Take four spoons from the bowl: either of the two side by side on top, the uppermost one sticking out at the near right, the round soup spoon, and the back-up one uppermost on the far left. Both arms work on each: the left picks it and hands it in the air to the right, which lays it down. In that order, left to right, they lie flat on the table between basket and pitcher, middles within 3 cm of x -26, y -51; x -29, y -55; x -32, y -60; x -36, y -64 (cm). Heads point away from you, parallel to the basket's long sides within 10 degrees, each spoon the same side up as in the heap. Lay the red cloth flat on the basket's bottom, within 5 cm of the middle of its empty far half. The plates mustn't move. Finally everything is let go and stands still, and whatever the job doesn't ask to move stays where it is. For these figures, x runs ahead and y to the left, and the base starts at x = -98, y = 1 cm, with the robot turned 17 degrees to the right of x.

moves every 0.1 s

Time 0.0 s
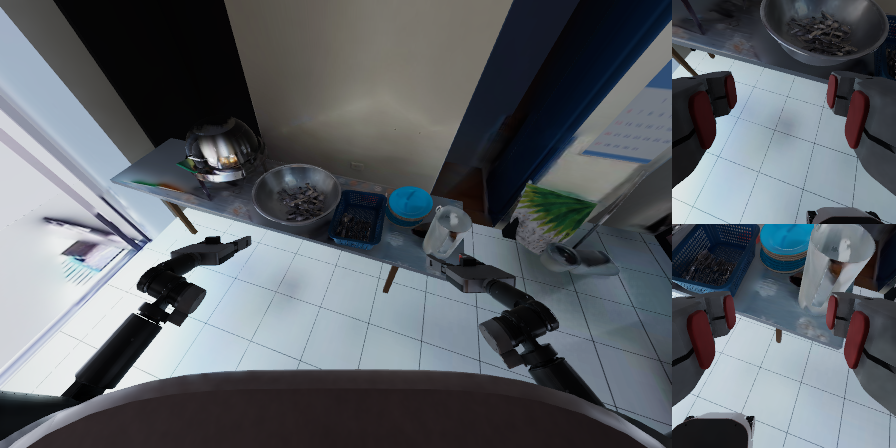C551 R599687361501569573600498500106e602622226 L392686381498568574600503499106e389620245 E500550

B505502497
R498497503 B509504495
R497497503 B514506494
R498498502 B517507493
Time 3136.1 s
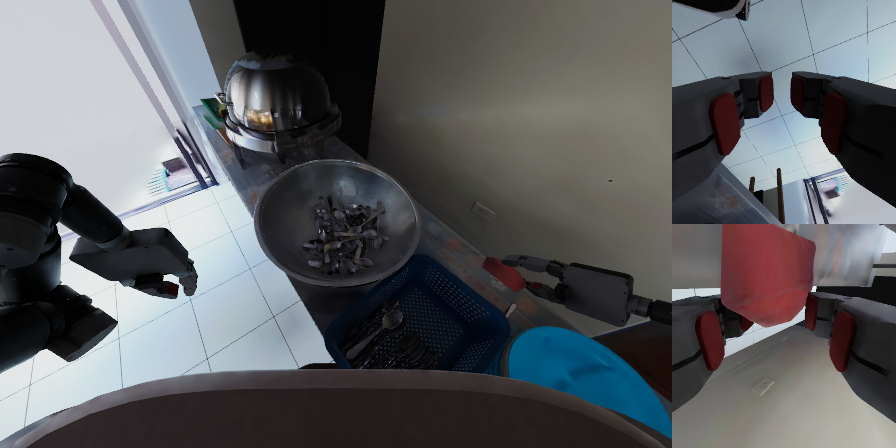C550 R648674347452558566465419546061e657591242 L398646312489599507403491478025e380590284 E500550

L500499499500500500505
L500499500500500500506
hold
hold
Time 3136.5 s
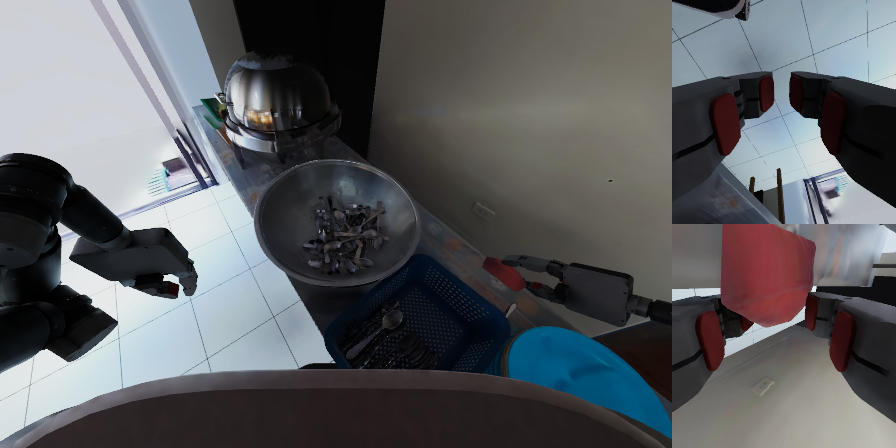C550 R648674347452558566465419546061e657591242 L398646312489599507403491478029e380590284 E500550

L499500499500500500508
hold
hold
L500499500500500500507
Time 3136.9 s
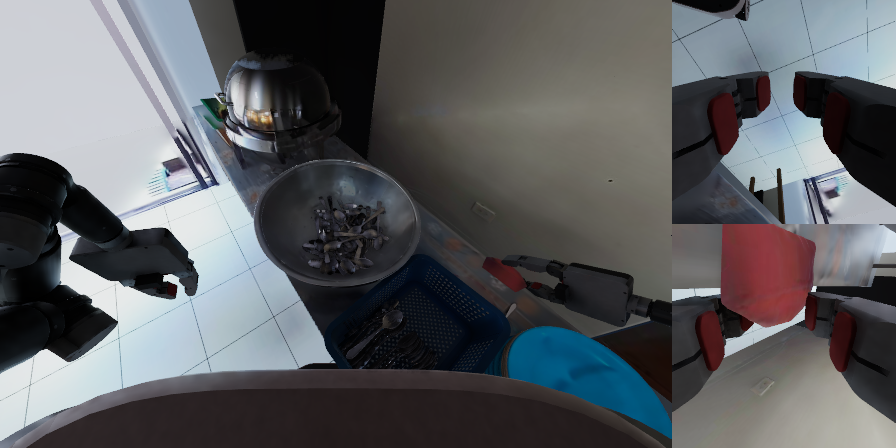C550 R648674347452558566465419546061e657591242 L398646312489599507403491478033e380590284 E500550

hold
hold
hold
L500499499500500500507
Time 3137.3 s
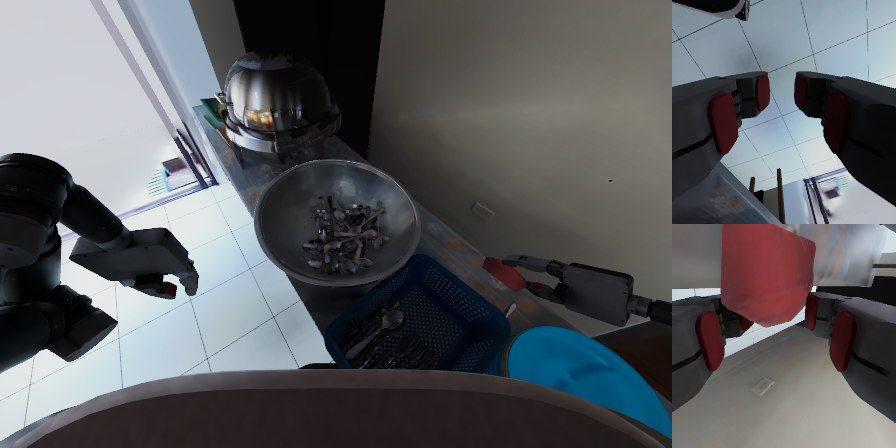C550 R648674347452558566465419546061e657591242 L398646312489599507403491478032e380590284 E500550

hold
hold
L499500500500499500509
hold
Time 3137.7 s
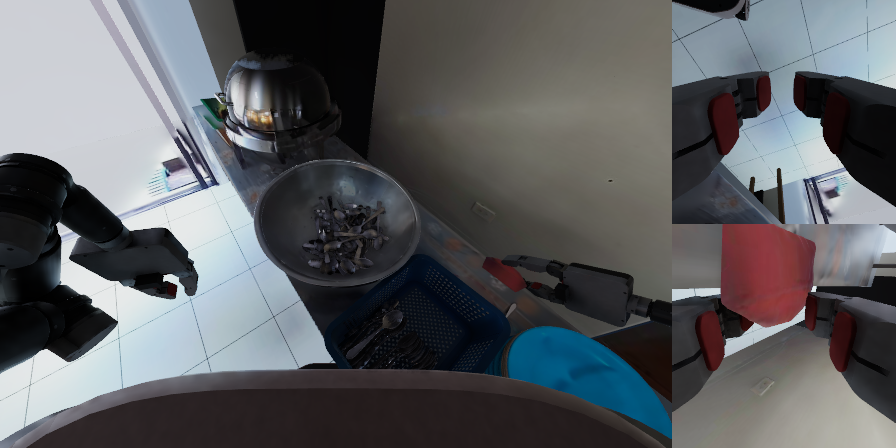C550 R648674347452558566465419546061e657591242 L398646312489599507403491478028e380590284 E500550

hold
L500499499500500500505
hold
hold
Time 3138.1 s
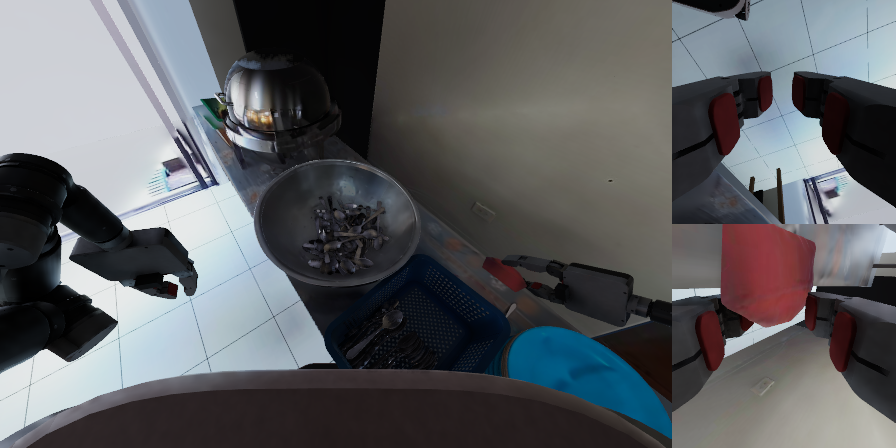C550 R648674347452558566465419546061e657591242 L398646312489599507403491478026e380590284 E500550

hold
L499499500500500500508
L500499500
hold
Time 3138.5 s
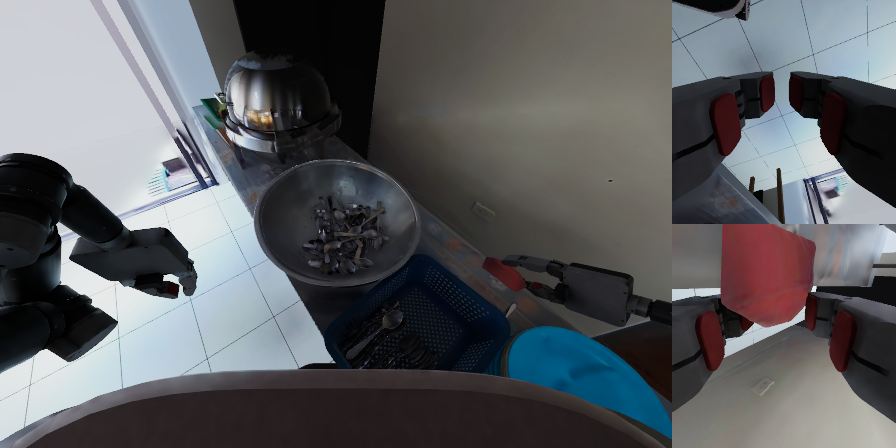C550 R648674347452558566465419546061e657591242 L398646312489599507403491478023e380590284 E500550

L499500499500500500507
hold
hold
L500499500500500500506
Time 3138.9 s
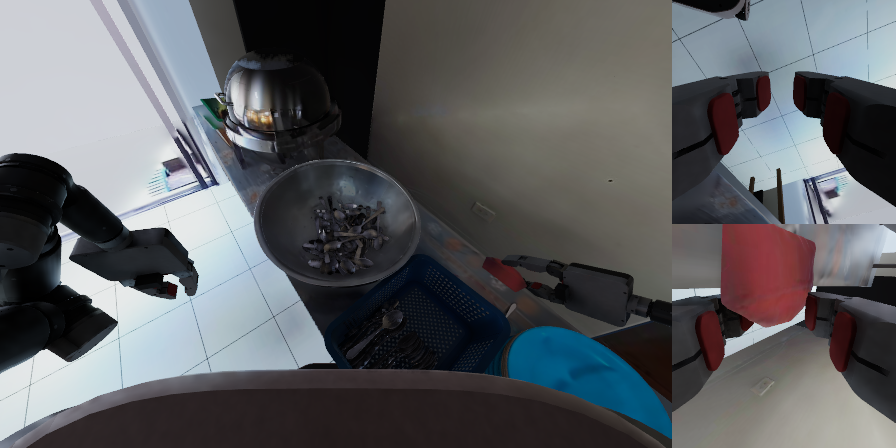C550 R648674347452558566465419546061e657591242 L398646312489599507403491478033e380590284 E500550

hold
hold
hold
L500499499500500500507
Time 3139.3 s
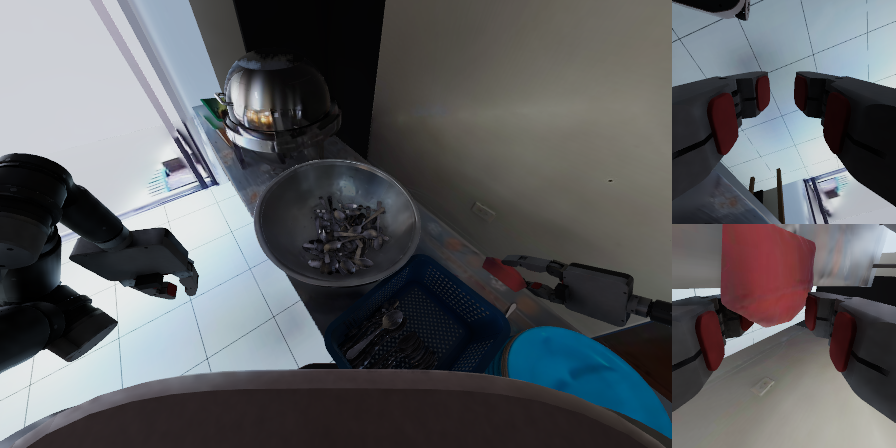C550 R648674347452558566465419546061e657591242 L398646312489599507403491478034e380590284 E500550

hold
hold
L500500500500500500508
hold
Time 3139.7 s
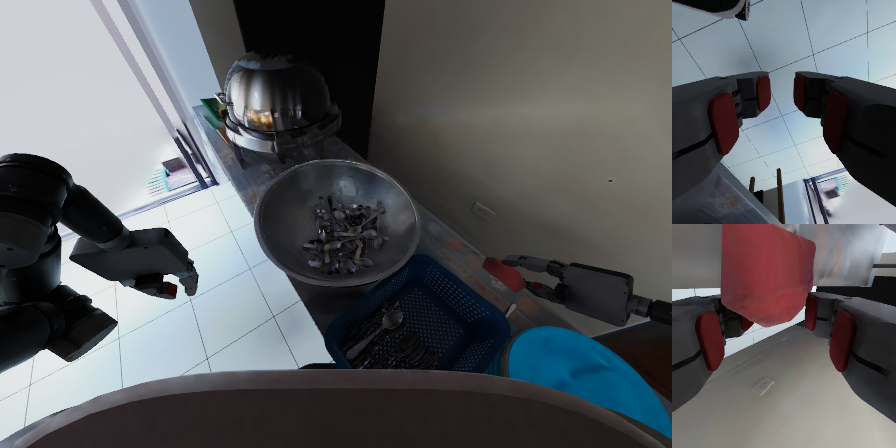C550 R648674347452558566465419546061e657591242 L398646312489599507403491478028e380590284 E500550

R500499501500501501496
R501499502 L499499499500500500506
R500499502 L499499499500500500505
R500499501500500500487
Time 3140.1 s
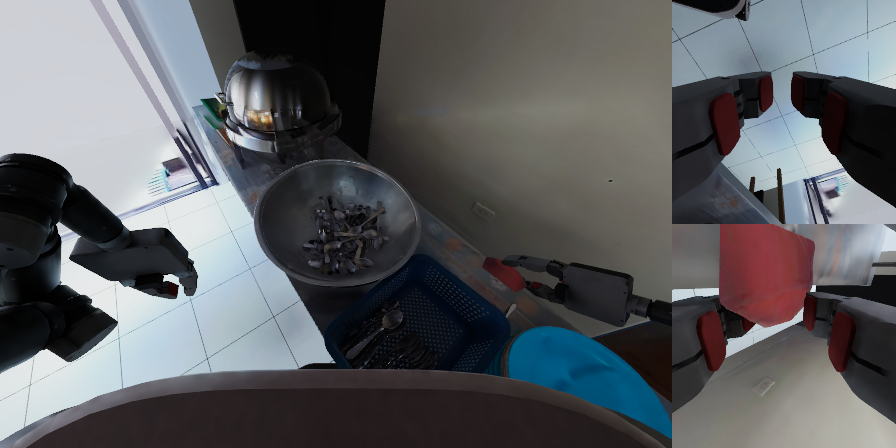C550 R648674347452558566466418547045e657591243 L398646312490599507403491478026e380590284 E500550

R500499501500500500485
R500499501500500500506 L500499500500499500506
hold
hold
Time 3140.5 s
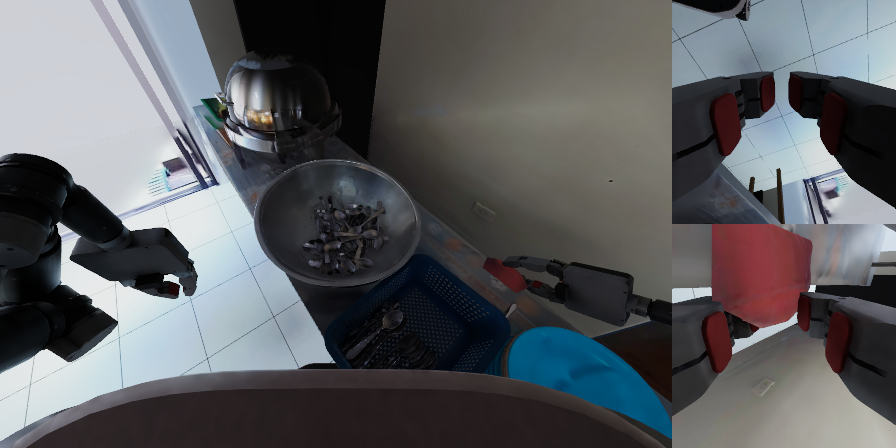C550 R648674347452558566466418547041e657591243 L398646312490599507403491478028e380590284 E500550

L499500499500500500509
hold
hold
L500499500500500500506
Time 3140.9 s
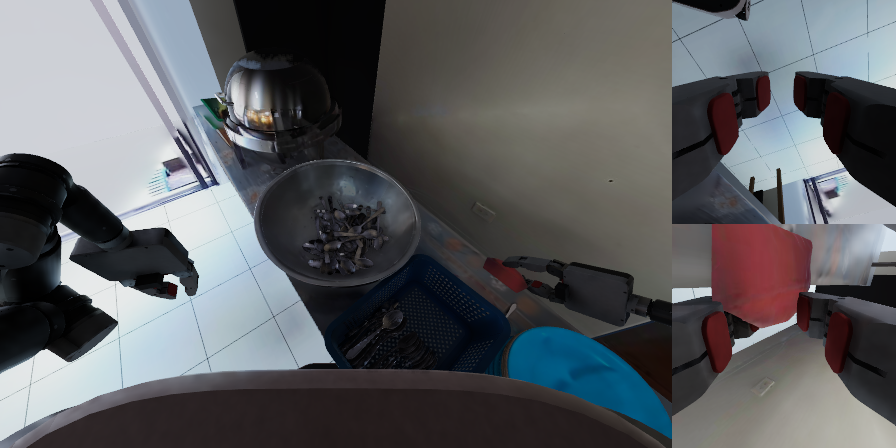C550 R648674347452558566466418547041e657591243 L398646312490599507403491478032e380590284 E500550

L500499500500500500505
hold
L499499499500500500505
L500499499500500500506
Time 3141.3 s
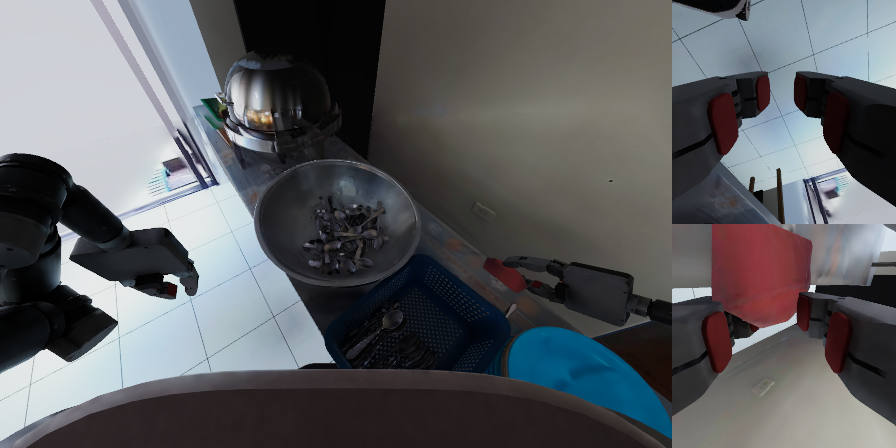C550 R648674347452558566466418547041e657591243 L398646312490599507403491478031e380590284 E500550

L500500500
hold
L499499499500500500508
hold
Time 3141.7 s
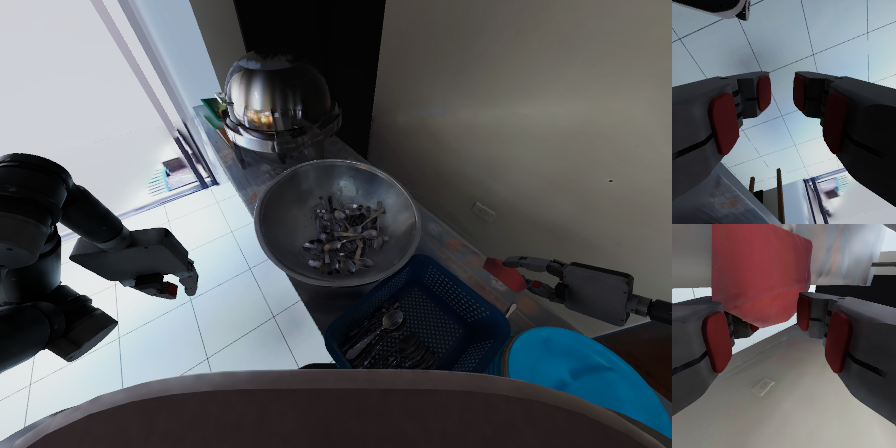C550 R648674347452558566466418547041e657591243 L398646312490599507403491478027e380590284 E500550

hold
L500500500500500500506
hold
hold
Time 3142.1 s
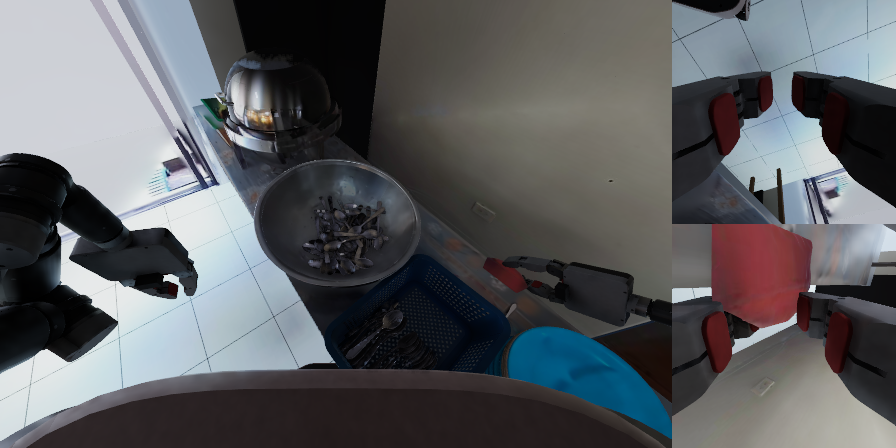C550 R648674347452558566466418547041e657591243 L398646312490599507403491478027e380590284 E500550

hold
L500499499500500500508
hold
hold
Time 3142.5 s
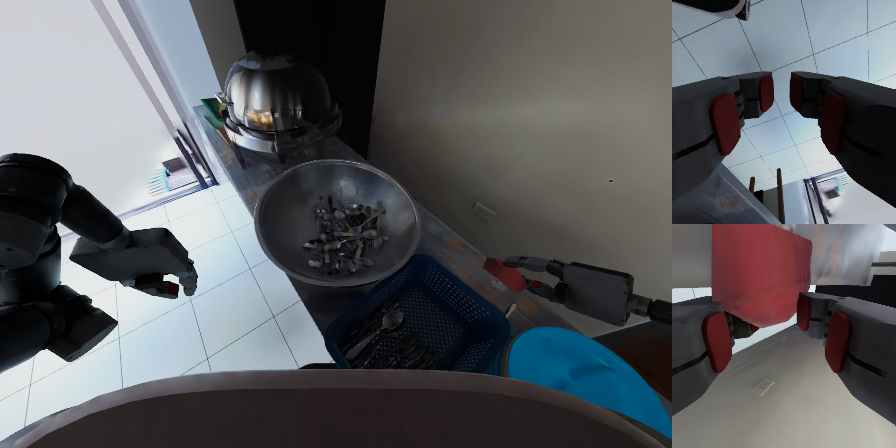C550 R648674347452558566466418547041e657591243 L398646312490599507403491478024e380590284 E500550

L500499500500500500506
hold
hold
L499500499500499500505
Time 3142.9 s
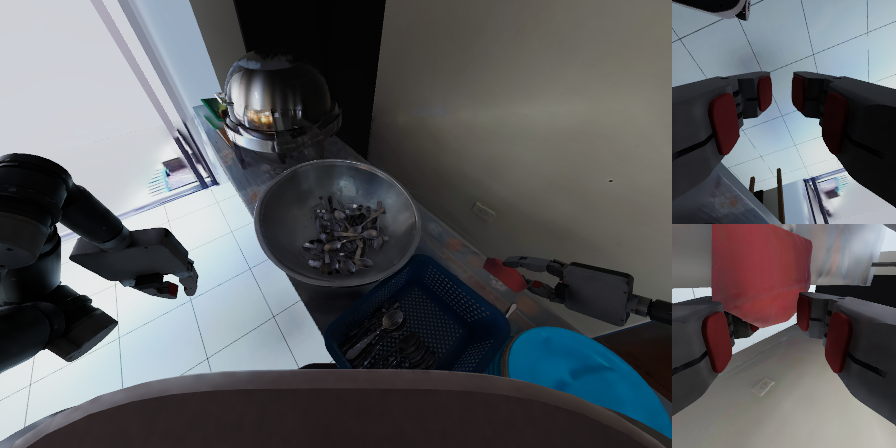C550 R648674347452558566466418547041e657591243 L398646312490599507403491478031e380590284 E500550

L499500499500499500506
hold
hold
L500499500500500500508
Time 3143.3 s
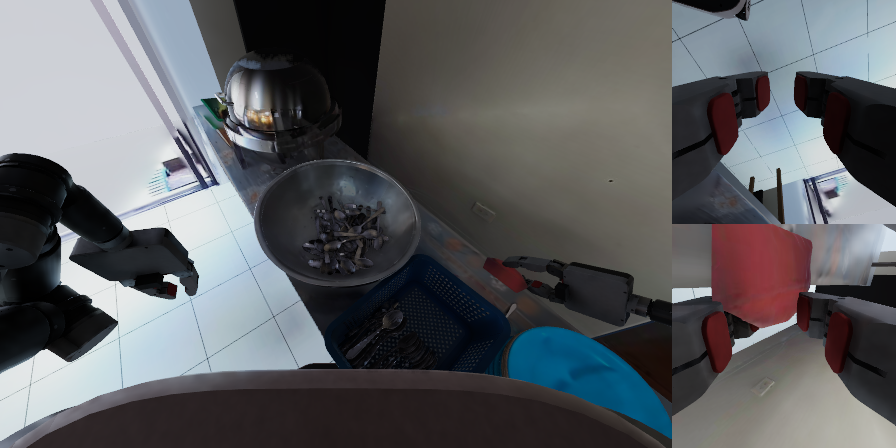C550 R648674347452558566466418547041e657591243 L398646312490599507403491478033e380590284 E500550

hold
hold
L499500499500500500508
L499500500
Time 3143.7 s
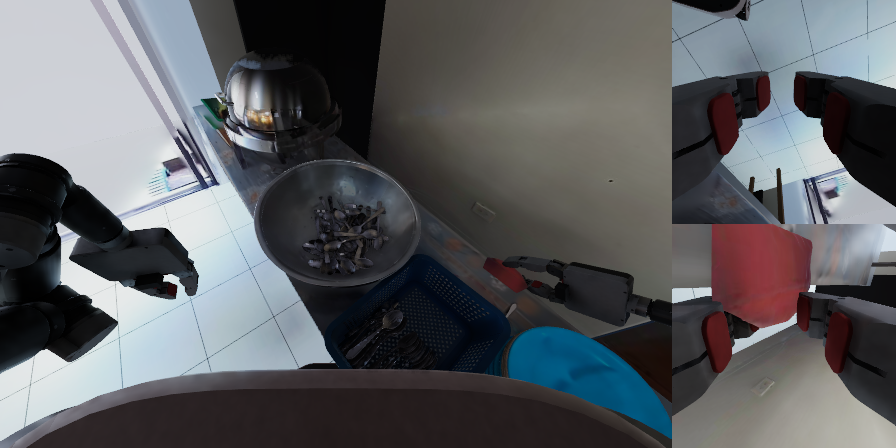C550 R648674347452558566466418547041e657591243 L398646312490599507403491478033e380590284 E500550

L500499500
L500499499500500500506
hold
hold
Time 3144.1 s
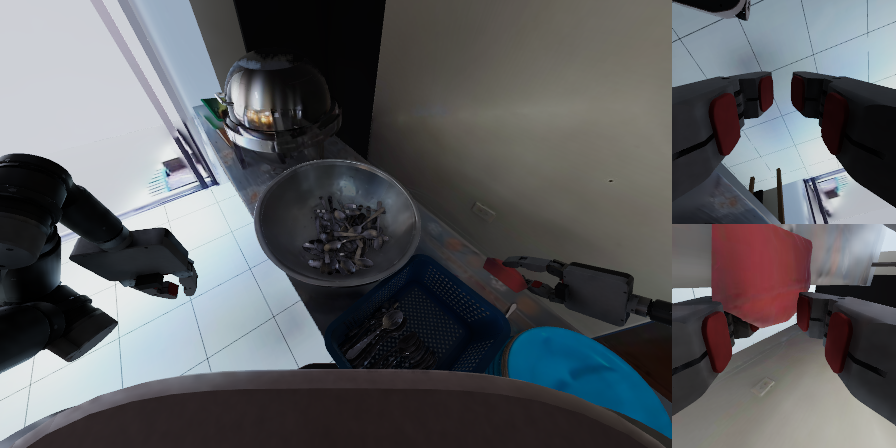C550 R648674347452558566466418547041e657591243 L398646312490599507403491478025e380590284 E500550

L499499500500500500505
R500499501500500500487 L499499500500500500507
R500498501500500500487
R500496501500500500488
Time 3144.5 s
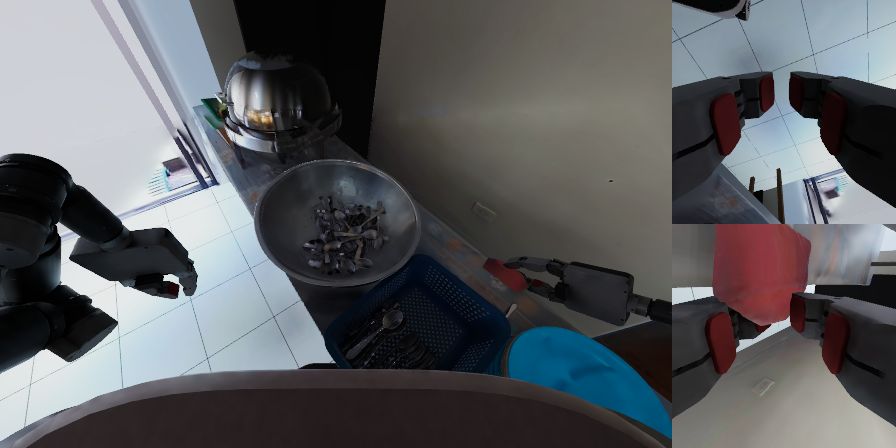C550 R648673348452557567467418547019e657591242 L398646312490599507403491478029e380590284 E500550

R500495501500500500491 L500500499500500500507
R500495500
R500495500500500500493
R499495500 L499499500500500500506
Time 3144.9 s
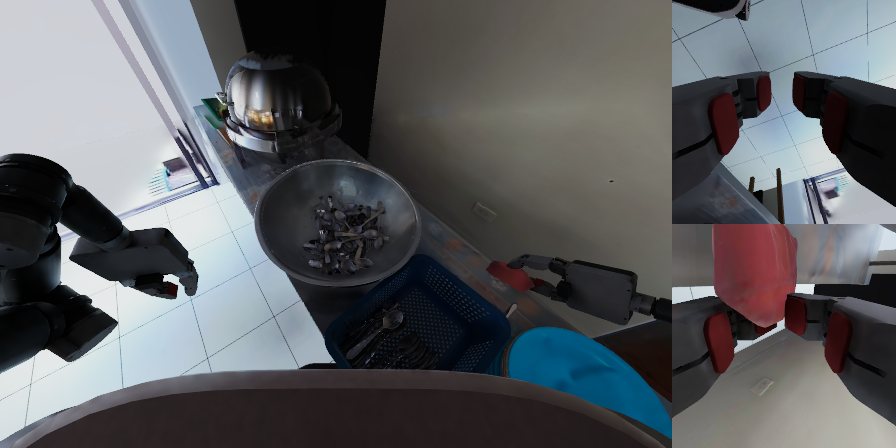C550 R648671348452557567467418547006e657591241 L398646312490599507403491478032e380590284 E500550

R500495500500500499506 L500499500500500500506
R500497500500500499505
hold
L499499500500500500507
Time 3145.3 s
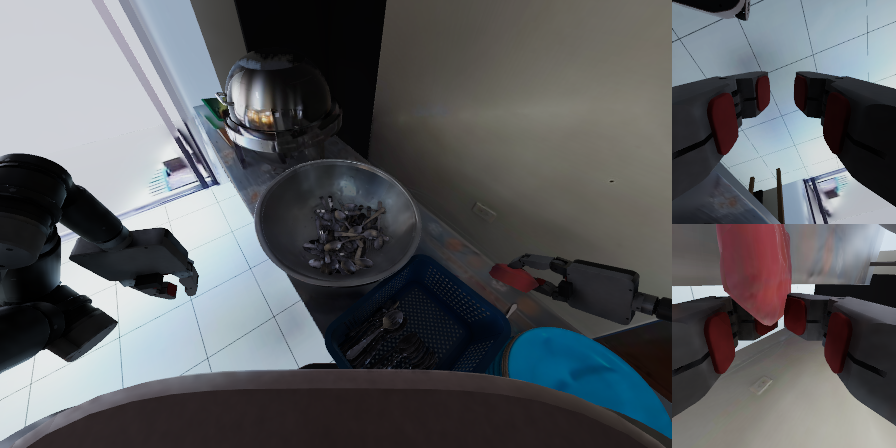C550 R648670347453558567466418547007e657591239 L398646312490599507403491478033e380590284 E500550

L500499500
hold
L500500500500500500508
L499500500
